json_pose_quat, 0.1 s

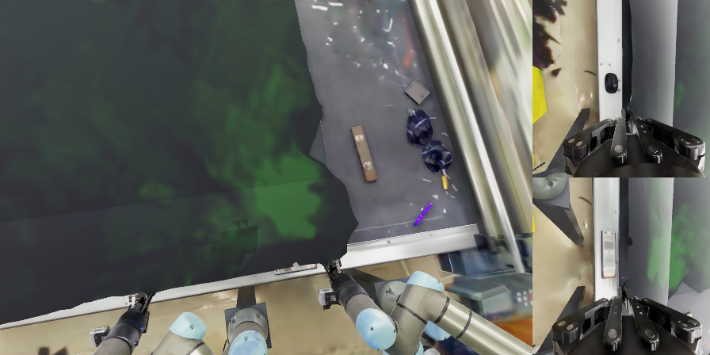R 200 -4 163, 33 0 -94, 94 0 33, 9. L 201 607 161, 32 0 -95, 95 1 32, 9. Camera 372 266 1057, 19 -11 -98, -14 -99 8
{"right": {"position": [0.200, -0.004, 0.163], "rotation": [0.118, 0.696, 0.698, 0.120], "gripper": 0.009}, "left": {"position": [0.201, 0.607, 0.161], "rotation": [0.115, 0.696, 0.700, 0.113], "gripper": 0.009}}

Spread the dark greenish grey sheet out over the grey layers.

{"right": {"position": [0.226, -0.002, 0.114], "rotation": [0.106, 0.698, 0.700, 0.109], "gripper": 0.000}, "left": {"position": [0.227, 0.609, 0.114], "rotation": [0.106, 0.697, 0.701, 0.105], "gripper": 0.000}}
